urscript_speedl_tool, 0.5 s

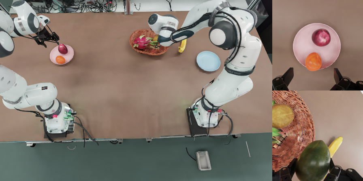R 275 1008 845, 48 84 25, 75 -54 37, 67. L -618 962 750, 5 100 -3, 95 -4 30, 85. Camera 1137, 1 93 37, 100 -1 0

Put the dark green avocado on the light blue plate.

speedl(in_tool([0.000, 0.000, 0.000, 0.00, 0.00, 0.00]), a=5) # right
rq_move(173) # right
speedl(in_tool([0.000, 0.000, 0.001, 0.00, 0.00, 0.00]), a=5) # left
rq_move(1) # left
